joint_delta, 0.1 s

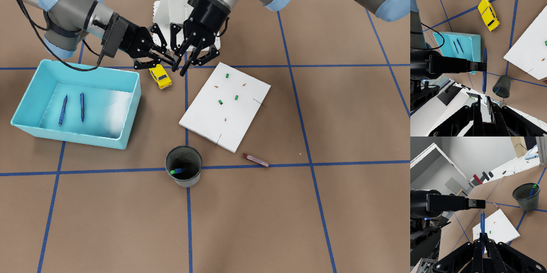R joints 25 -72 103 -16 101 61, 361 -45 226, 21 85 -49, 55 -52 -66, 9. L joints -21 -124 -112 -120 -77 106, 429 -23 277, 55 -52 -65, 21 84 -50, 20. Camera 847 -9 802, -41 7 -91, 6 100 5

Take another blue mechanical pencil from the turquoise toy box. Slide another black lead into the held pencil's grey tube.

R500500500500500500491 L501519451531500500500
